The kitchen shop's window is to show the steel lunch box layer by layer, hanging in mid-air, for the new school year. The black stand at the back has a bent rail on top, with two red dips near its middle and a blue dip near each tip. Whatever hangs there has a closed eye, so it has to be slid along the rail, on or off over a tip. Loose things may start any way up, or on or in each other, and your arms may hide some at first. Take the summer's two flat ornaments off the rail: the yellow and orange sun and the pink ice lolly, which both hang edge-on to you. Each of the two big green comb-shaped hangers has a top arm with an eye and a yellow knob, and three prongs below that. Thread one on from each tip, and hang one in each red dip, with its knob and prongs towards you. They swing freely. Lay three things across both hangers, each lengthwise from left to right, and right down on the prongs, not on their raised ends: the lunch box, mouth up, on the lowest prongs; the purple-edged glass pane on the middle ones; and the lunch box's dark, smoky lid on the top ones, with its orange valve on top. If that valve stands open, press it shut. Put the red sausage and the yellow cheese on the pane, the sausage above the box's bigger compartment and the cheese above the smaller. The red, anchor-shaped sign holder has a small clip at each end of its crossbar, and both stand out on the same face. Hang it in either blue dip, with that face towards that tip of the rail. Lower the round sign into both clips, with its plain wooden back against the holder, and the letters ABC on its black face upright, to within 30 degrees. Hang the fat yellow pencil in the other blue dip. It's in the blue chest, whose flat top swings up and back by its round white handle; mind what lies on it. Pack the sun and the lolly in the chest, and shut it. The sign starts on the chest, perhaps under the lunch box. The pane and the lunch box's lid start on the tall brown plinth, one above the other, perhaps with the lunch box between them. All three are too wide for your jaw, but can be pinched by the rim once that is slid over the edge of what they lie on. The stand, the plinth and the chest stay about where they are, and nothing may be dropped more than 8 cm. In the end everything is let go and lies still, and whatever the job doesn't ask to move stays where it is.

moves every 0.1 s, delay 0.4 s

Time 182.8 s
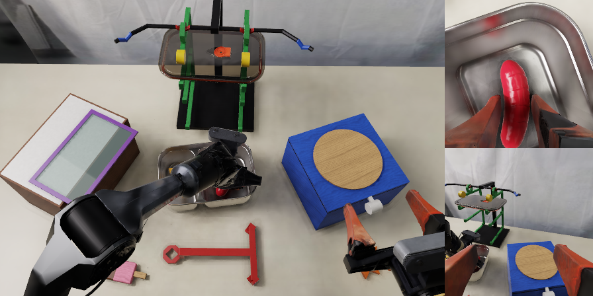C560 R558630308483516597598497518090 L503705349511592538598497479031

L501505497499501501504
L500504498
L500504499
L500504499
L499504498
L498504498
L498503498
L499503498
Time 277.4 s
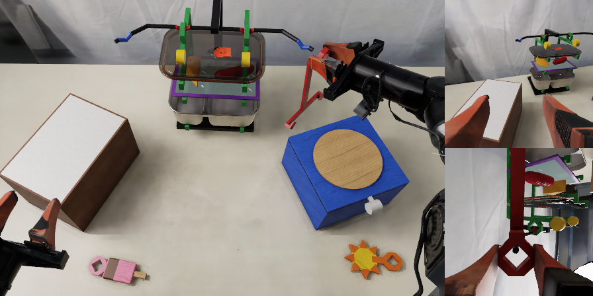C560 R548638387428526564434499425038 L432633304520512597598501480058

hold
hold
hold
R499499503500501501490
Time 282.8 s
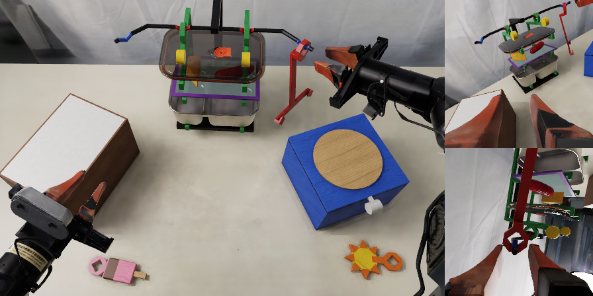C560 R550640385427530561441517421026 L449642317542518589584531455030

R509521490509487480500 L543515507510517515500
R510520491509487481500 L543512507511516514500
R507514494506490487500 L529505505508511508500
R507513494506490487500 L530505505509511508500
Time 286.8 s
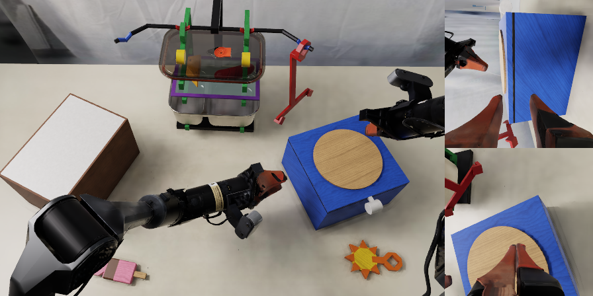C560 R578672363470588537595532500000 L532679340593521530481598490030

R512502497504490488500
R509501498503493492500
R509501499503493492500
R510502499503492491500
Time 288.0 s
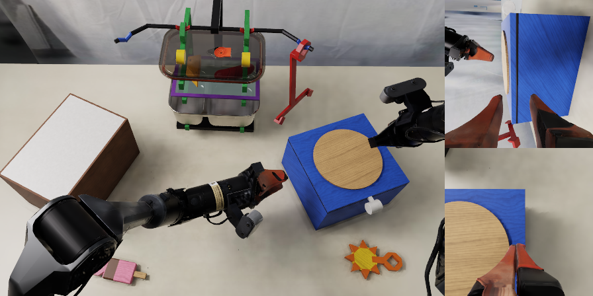C560 R587676360486591539594500533000 L532678340593520530482598491030

hold
hold
hold
hold
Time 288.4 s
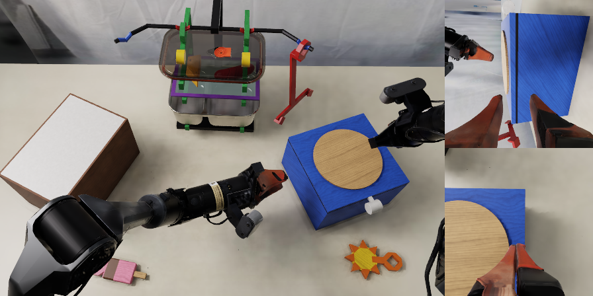C560 R587676360486591539594499534000 L532678340593520530482598491030

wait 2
R500509500
R500518500
R500521500
R499520501
R499519502
R498520502
R498516501
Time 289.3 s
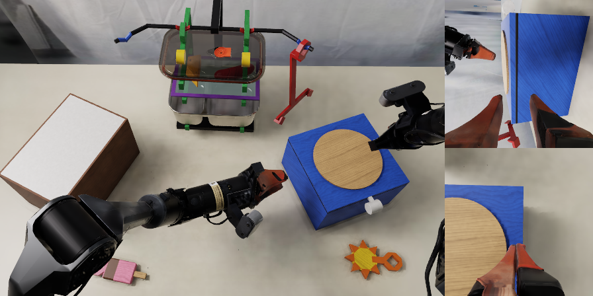C560 R588678360488591540594498534000 L532678340593520530482598491030

R498511501
R492507499
R487507497
R482507495
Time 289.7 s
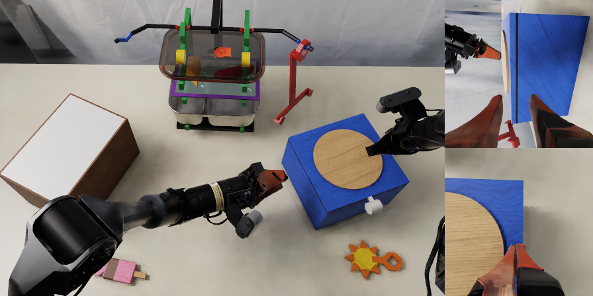C560 R588682360488591541594497534000 L532678340593520530482598491030

R479507493
R477507491498500502500
R477507491498500502500
R477508490497500502500
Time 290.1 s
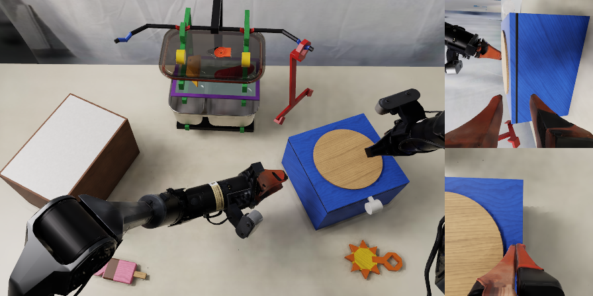C560 R587683360489590542594496533000 L532678340593520530482598491030

R477508490497500502500
R478507490497499502500
R481507491497499502500
R483507492496499501500
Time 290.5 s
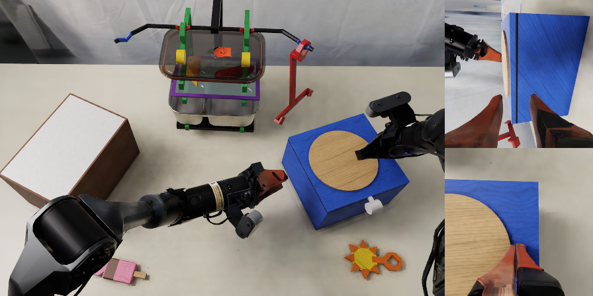C560 R583683359489590543594496533000 L532678340593520530482598491030

R487508493496500501500
R488508493497500501500
R487507492497500502500
R486507492497499502500
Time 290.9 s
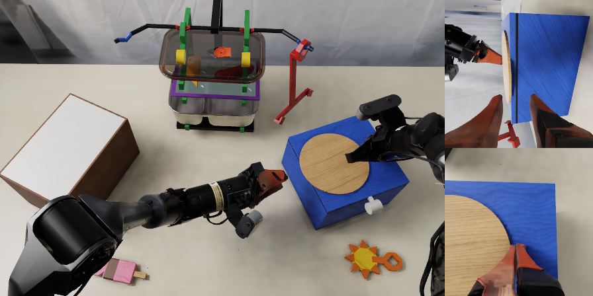C560 R578683357488589543594496533000 L532678340593520530482598491030

R485508492496499502500
R488508493496499502500
R491508494496500501500
R493507494496500501500
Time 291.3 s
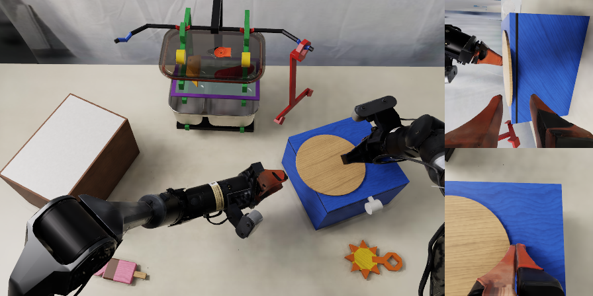C560 R576683357489589543594496533000 L532678340593520530482598491030

R493507494497500501500
R493507494497499501500
R494507495497499502500
R495507495496499502500
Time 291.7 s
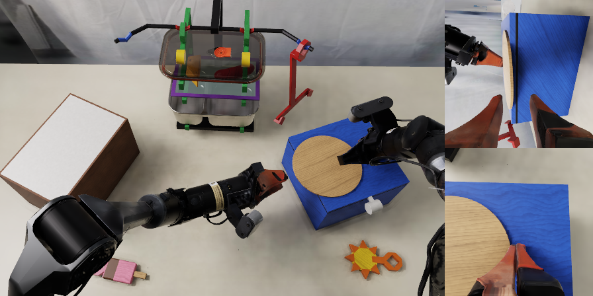C560 R574683356489589543594496533000 L532678340593520530482598491030

R495507495497499501500
R496506496497500501500
R496506497
R497506497
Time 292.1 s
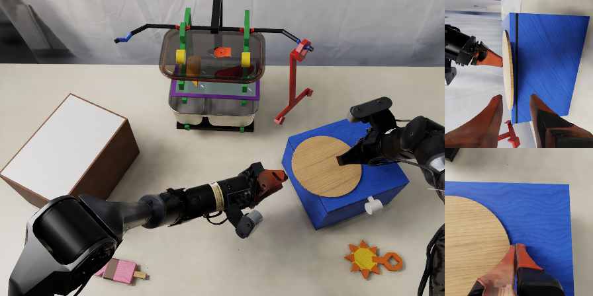C560 R574683356489589543594496533000 L532678340593520530482598491030

R497506497
R497506497
R503496499 L509500505501499496500
R508487501499499500500 L519499509503499492500
R511477503 L524499510505499489500
R514470507 L524500508505500489500
R515471509503502499500 L517500506504500491500
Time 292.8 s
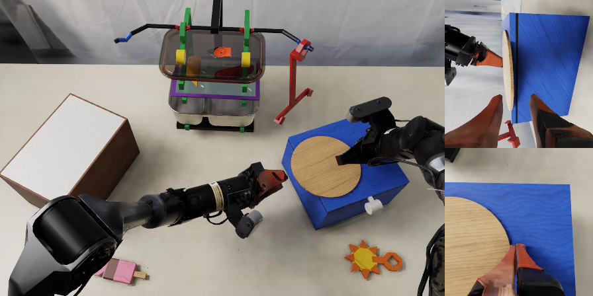C560 R573683356489590543595496532000 L532678340593520530482598490030

R514472508503502499500 L513499504503500493500
R512474508504502499500 L511499503503500495500
R512474508504502499500 L510500503503501496500
R511476508505502498500 L508501502502501497500
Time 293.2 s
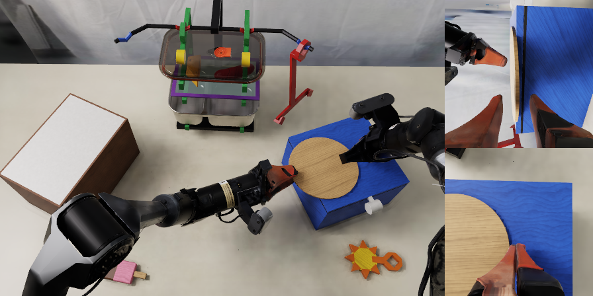C560 R573679354486591538594500535000 L538678343594510532492599494030

R511477507505502498500 L507501501502500497500
R511477507505502498500 L507501501502500497500
R510478507505501498500 L507501500502500497500
R509480507505501498500 L505501500
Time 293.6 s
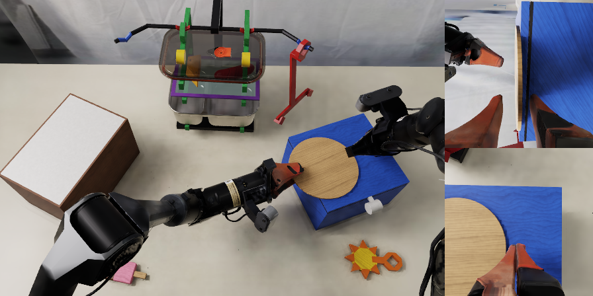C560 R575675355486592537594501535000 L541678344595505532496600496030

R509483507505502499500 L503502500
R507487507505501499500 L503502499501501499469
R505489507505501499500 L503502498501501500469
R505489507505501498500 L502502498500501500484
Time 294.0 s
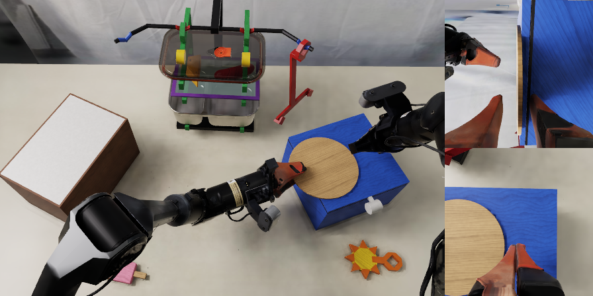C560 R576673355486592537594501535000 L542678344595503532498600497030

R505489506505501498500 L502501498
R505489507505501499500 L501500498
R506489507505501499500
R506489507505501498500
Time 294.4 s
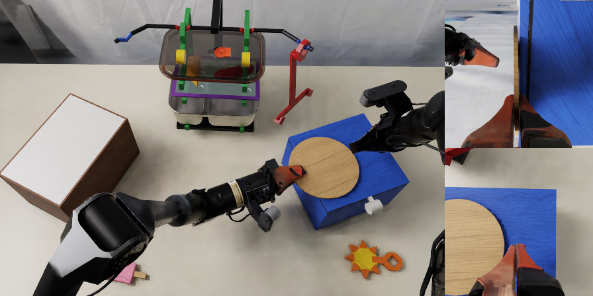C560 R576672355486592537594501535000 L542678344595502532499600497004

R506489507505502498500
R506490506505502499500
R505491505504501499500
R504494504
R502496503
R501498501
hold
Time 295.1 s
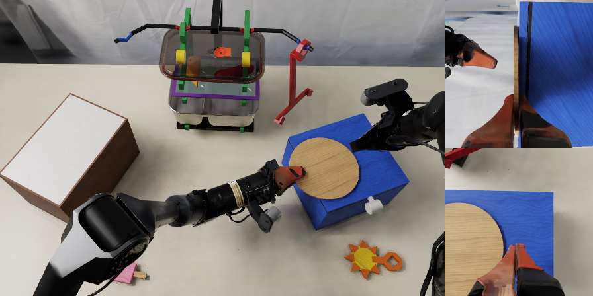C560 R576671356487591539594499534000 L543678344595502532499600497004

hold
hold
hold
R489487488506498503516 L497489501498500500496
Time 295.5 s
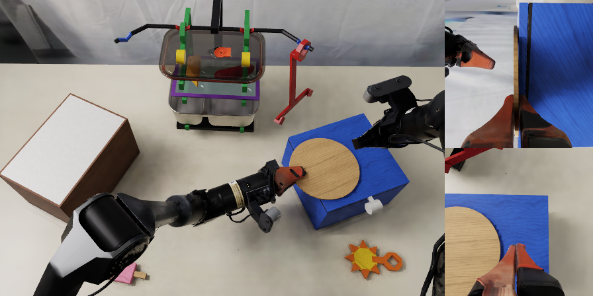C560 R577670357487590541594498533000 L543678344595502531499600497004

R479473476511497505516 L493477502496499501496
R474467471514496507525 L488475503492498499496
R473469472514496507516 L484477504488497498496
R476475475512496507508 L482484505486496497496
R477476476512497506500 L480488506484495498496
R477476476512497506500 L479488506483495497496
R478476477512497506500 L479487506484495497496
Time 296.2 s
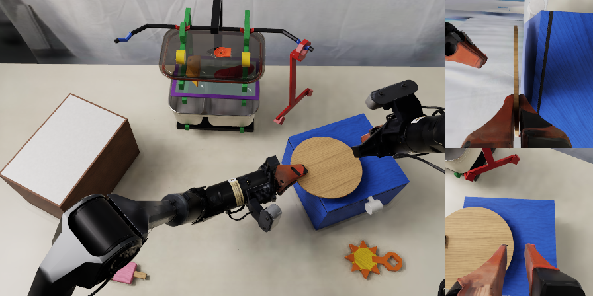C560 R572660350482584551593498536025 L542673343595503530500600492004

R485486485507497505500 L477485506482494496496
R492495493503498503500 L474484505480494496496
R495503497 L471484504477493495496
R496505497498499501500 L469485503476493495496
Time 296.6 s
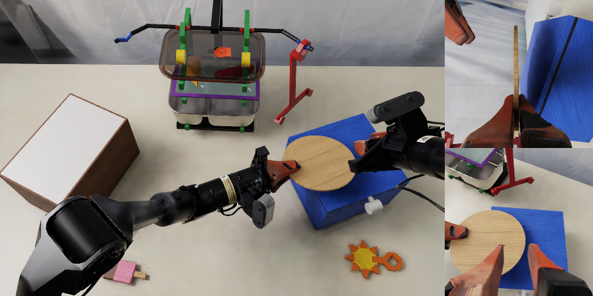C560 R563649341475573564592497539029 L536669343594505534505596472004

R496505497 L469486502476492494496
R496504498 L468486501476492494496
R496504498 L468487500476492494496
R496505498 L468488500476492494496
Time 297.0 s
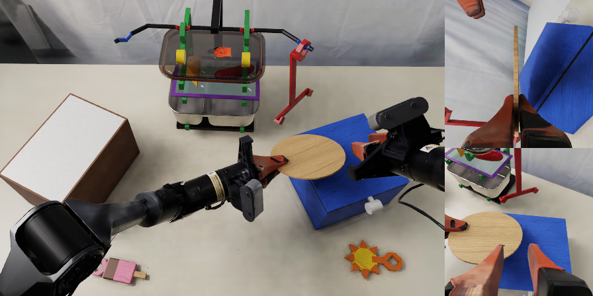C560 R562647340473570566592497540029 L530666343593507537512588454004

R497504498 L468489498477491494496
R497504498 L468490497477491495496
R498503498 L477494499484493497496
R498503499 L479495499486493497496
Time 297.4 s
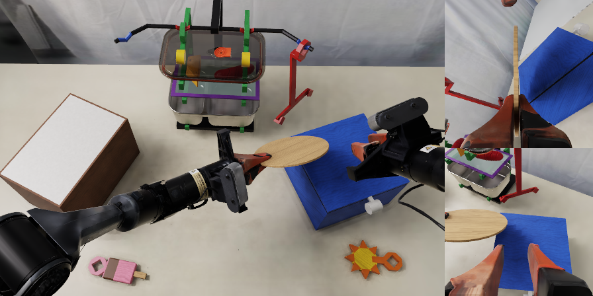C560 R562647340473570566592497540029 L521662342590511542522571434004

R499502499 L479496498487493497496
L478495498486493497496
L483496500490494498496
L485497500492495498496
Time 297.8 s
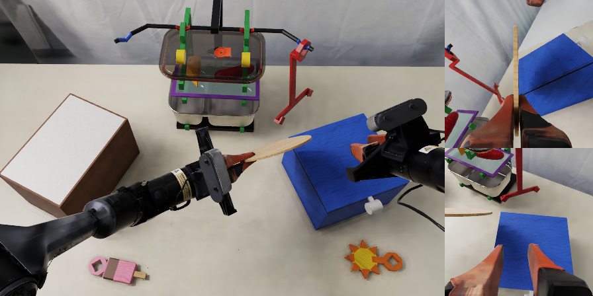C560 R562647339473570566591498540029 L514659340588515546532553422004

L486498500493495499496
L485498500493495499496
L485497500493495499496
L485497500493495499496
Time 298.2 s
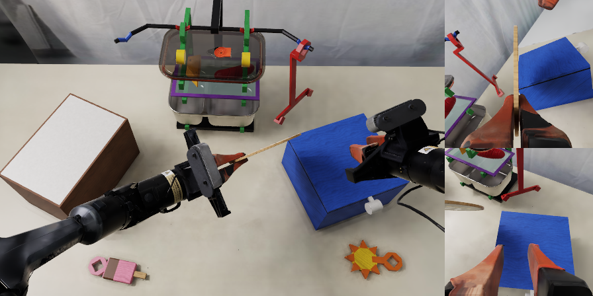C560 R561648339472571565591498541029 L509658339586518548539540417004

L486498500493495499496
L488499501495496499496
L491500502497497500496
L493500502499497501496
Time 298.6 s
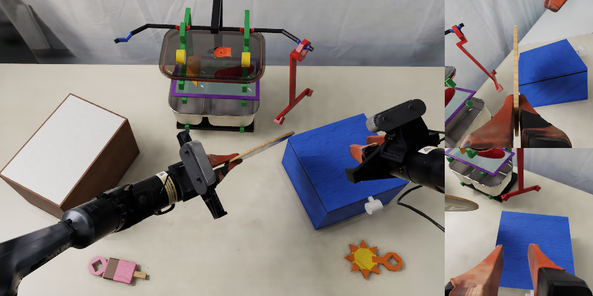C560 R561648339472571565591498541029 L507657338585519550542533416004

L493499502
L493499502
L494499502
L495499502
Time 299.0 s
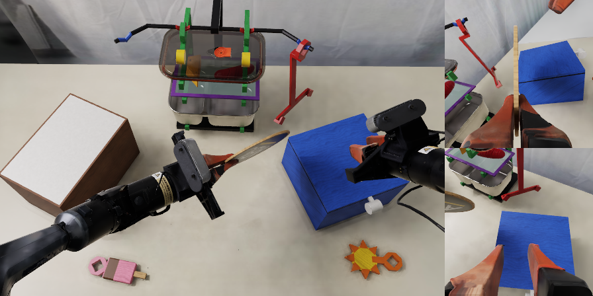C560 R561648339472571565591498541029 L505657337584521550544528415004

L496500502
L498499502
hold
hold
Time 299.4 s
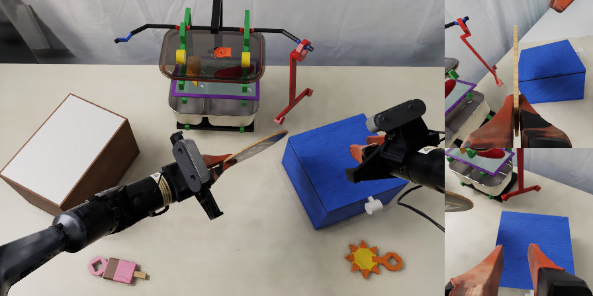C560 R561648339472571565591498541029 L504657337583521551545528415004

hold
hold
R488504498507498499500 L501500504495496497496
R475508496514497498500 L503501508489492495496
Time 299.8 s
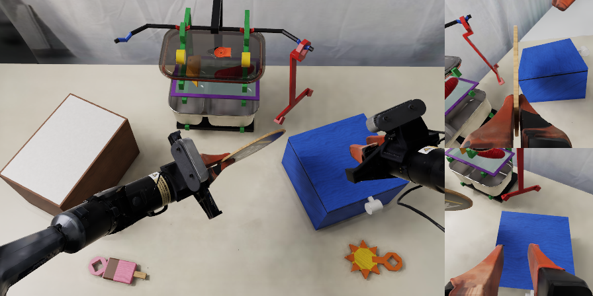C560 R561648339472571565591498541029 L503657337582522552546528416004

R467509496520496496500 L504501511485490493496
R467506499523496494500 L506500511483489492496
R469504500524496492500 L506502509482489492496
R469503499524496490500 L506505508481489493496
R470503498524497489500 L506506507481489493496
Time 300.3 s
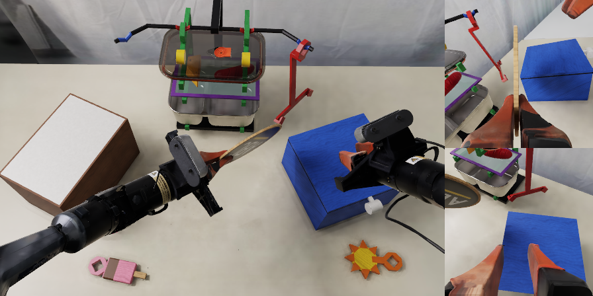C560 R556651337470567568590496543029 L502657339580523556552522417004

R470502498524498489500 L506507506481489493496
R469501498524499489500 L506506505481489494496
R469501498523500489500 L505506505481489494496
R469504498520504488500 L505506504482489494496
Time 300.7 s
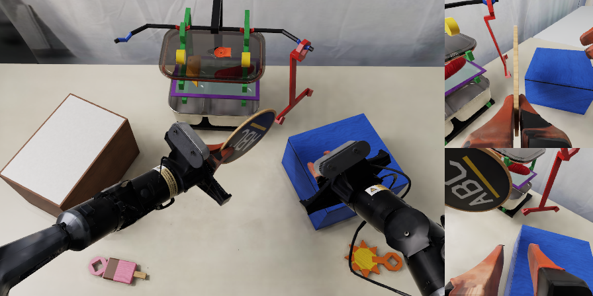C560 R543656335469553579585479548029 L503656341574527562564503423004

R471503498517505489500 L505506502484490495496
R476501498515506490500 L505506501487493497496
R482500498511506492500 L505505500489494498496
R484498498508505494500 L505504500491495498496
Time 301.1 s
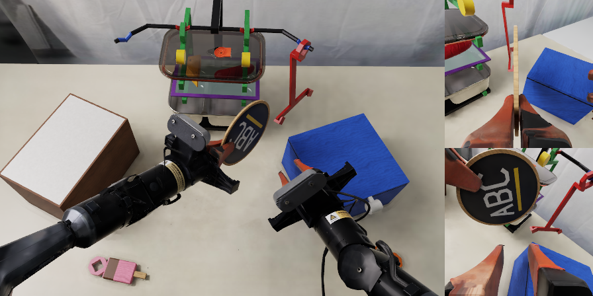C560 R530659333470537588579458544029 L503657343567534566574483434004

R485496499506504496500 L506504500493496499496
R487495500506503497500 L506504500494497499496
R489495500505502498500 L506505500494498499496
R490495500505502498500 L505505500495498499496
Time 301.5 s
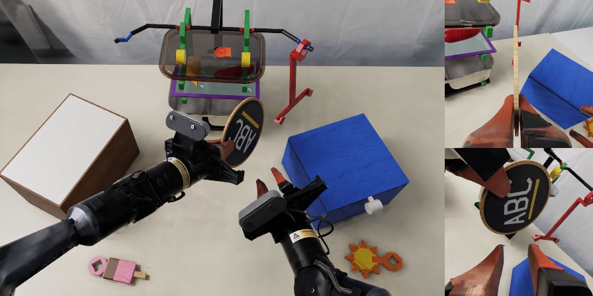C560 R521663332477528593576445535029 L503657343561540568579472446004

R491495501504502499500 L505504500496499499496
R494494502504502499500 L506504500
R496494502503501500500 L506503500493497499496
R498493502503501500500 L506503500489493497496
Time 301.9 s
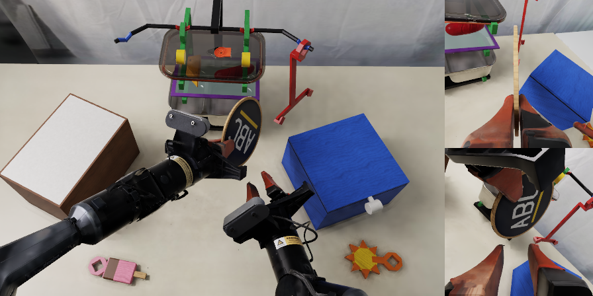C560 R517664331480526595574441532029 L504657342559543568581467452004

R498493502503501500500 L505504500485489496496
R498493503503501500500 L505505500484487495496
R498493503503500500500 L504506500484487495496
R499494502 L504506500485487495496
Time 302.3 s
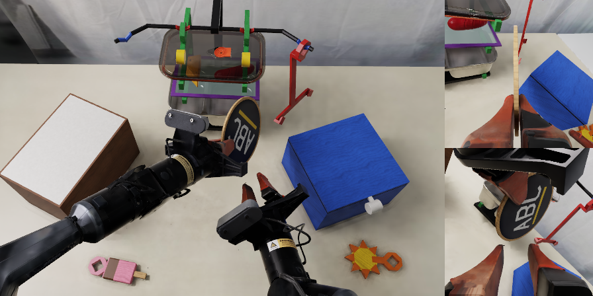C560 R516664330482525595574440530029 L504657342557546568582462457004

R499496501 L504505500485488495496
R498497500 L504505500484487495496
R498498500 L504506500484487494496
L504506500484487494496
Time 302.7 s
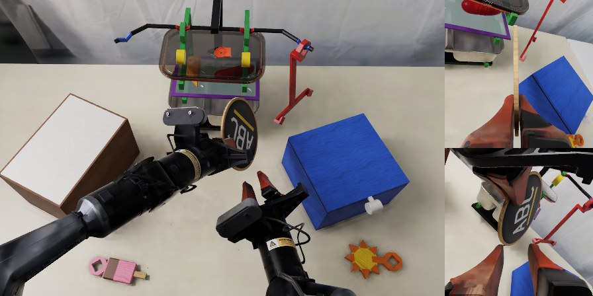C560 R516663331483524596574439529029 L504657342550554568584451477004

L505506500484487493496
L505506500484487493496
L504506501484487493496
L504506502484487493496
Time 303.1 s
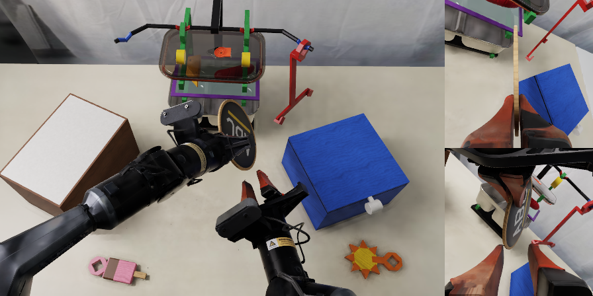C560 R516662331482523596574439528029 L505656342544562566582443499004

L503506501489491495496
L501505502494495498496
L501505502
L501504503
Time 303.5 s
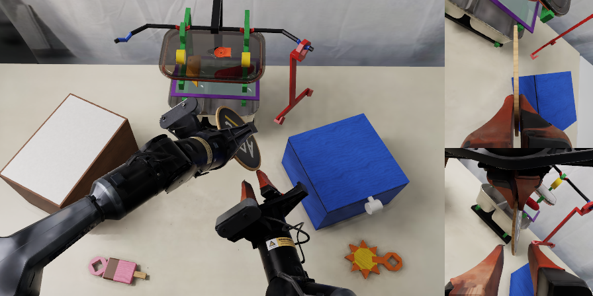C560 R515662331482523596574439528029 L507656341540569561575437521004

L501504503
L501504503
L501504502
L501502502
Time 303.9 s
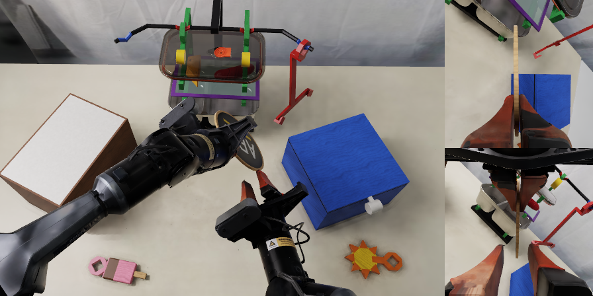C560 R515662331482523596574439528029 L507656340539571558571437530004

hold
hold
hold
hold
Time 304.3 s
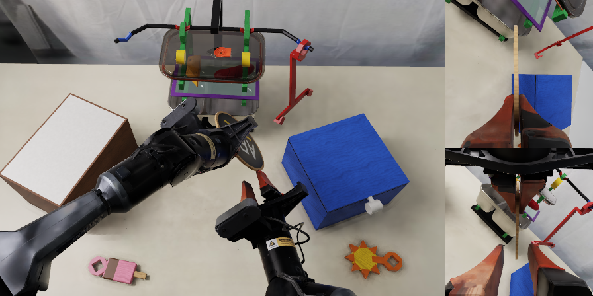C560 R515662331482523596574439528029 L508657341539572558571437531004

R498503508
R496505515499499501500
R495506520
R495505520
R496504513
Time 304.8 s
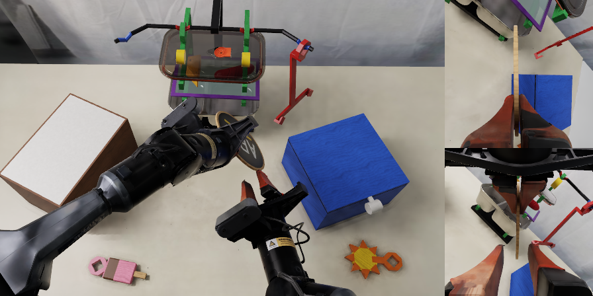C560 R515662331482523596574439528029 L508657341539572558571437531004

R497503511
R498503511
R499503510
R499503509
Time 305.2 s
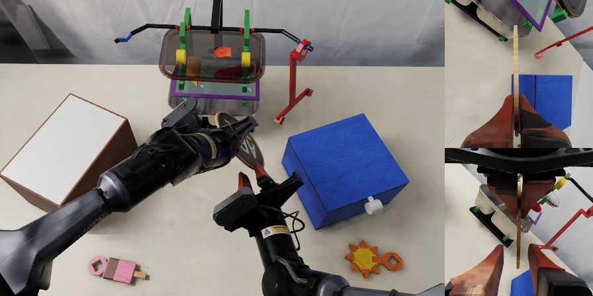C560 R514664337481523596574439529029 L508657341538572558571437531004

R499503509
R499503509
R499503508
R499502505
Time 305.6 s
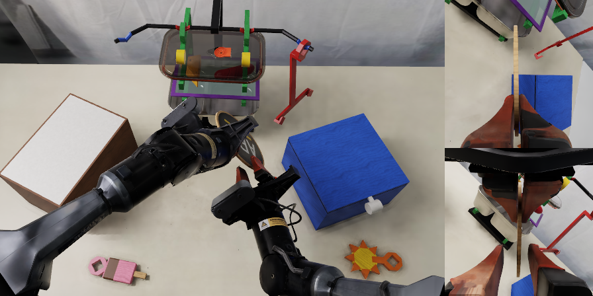C560 R513665340481523595574439529029 L508657341538572558571437531004

R500501503
R501499501500501500470
R502498501501501500470
R502499501501501500485
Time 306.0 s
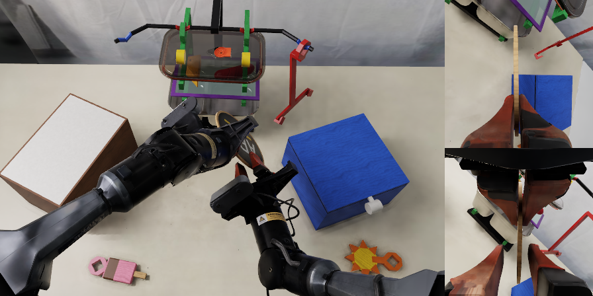C560 R512666343481523595574439529029 L508657341538572558571437531004

hold
hold
hold
hold
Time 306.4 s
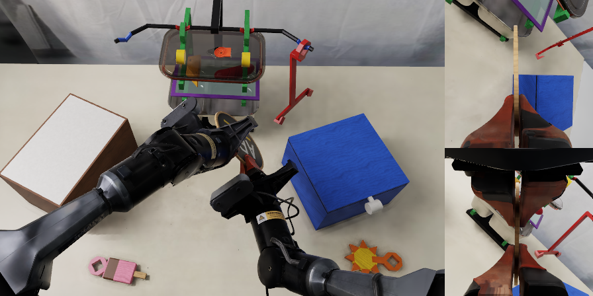C560 R513665343481523596574440529004 L507658341538573557572438531004

hold
R501499500 L500500500500500499522
L500500499500500499522
L495493490500501500516
L489486481499502501500
L483477474
L479472472
L484480477
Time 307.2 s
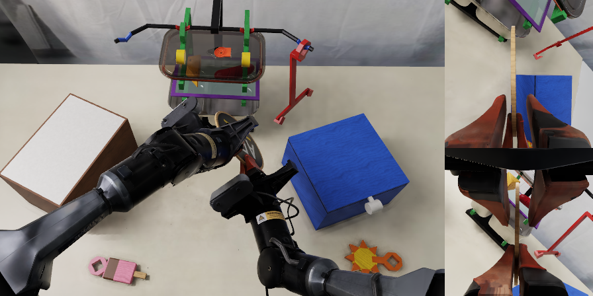C560 R513665343482522596574439528004 L508657341539572558571437530024

R510500500495503506497 L491492485
R520501501491505512497 L497501493498500502500
R526503501487507518497 L499504496
R526505500486507521497 L499503497
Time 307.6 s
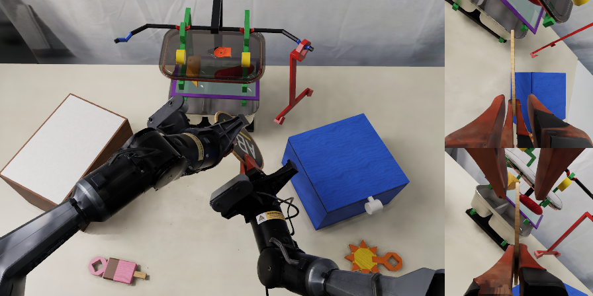C560 R513665343482522596574439528004 L502647336539571559571436529025

R522506498485507522497 L499503498
R520505498485506522497 L500503498
R516505498485506522497 L499503498
R514504498485506522497 L499504498
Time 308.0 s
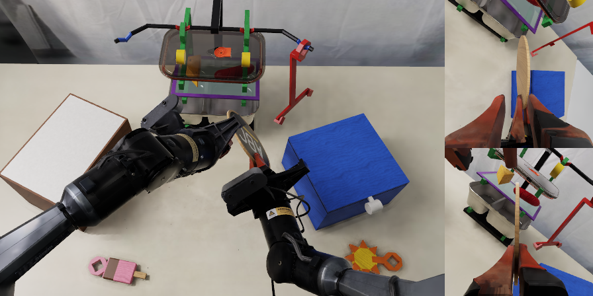C560 R518665344484528595582450529004 L502647335539571559571436530025

R511504497486506522497 L499505498503505504500
R509502498486506523497 L499505498509509507500
R506501499486505523497 L499505498513513510500
R504499499486505523497 L500501499516515510500
